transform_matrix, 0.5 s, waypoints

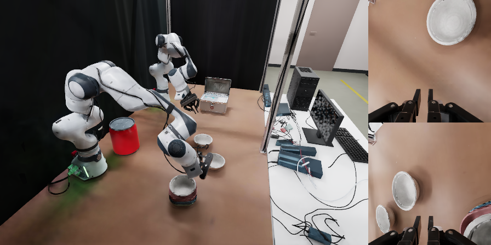R 621 -432 146, 12 61 -79, -14 -77 -62, 15. L 467 73 198, 41 23 -88, -76 -44 -47, 14. Camera 782 -1179 875, -27 82 -51, 95 31 0
right matrix: 0.982 -0.139 0.124 0.621 -0.186 -0.774 0.605 -0.432 0.012 -0.618 -0.786 0.146; gripper: 0.015
left matrix: 0.498 -0.765 0.410 0.467 -0.867 -0.443 0.228 0.073 0.007 -0.469 -0.883 0.198; gripper: 0.014

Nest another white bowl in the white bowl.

right matrix: 0.988 -0.122 0.099 0.661 -0.157 -0.768 0.621 -0.349 0.000 -0.629 -0.777 0.097; gripper: 0.014
left matrix: 0.515 -0.774 0.367 0.458 -0.857 -0.467 0.217 0.125 0.003 -0.426 -0.905 0.227; gripper: 0.015
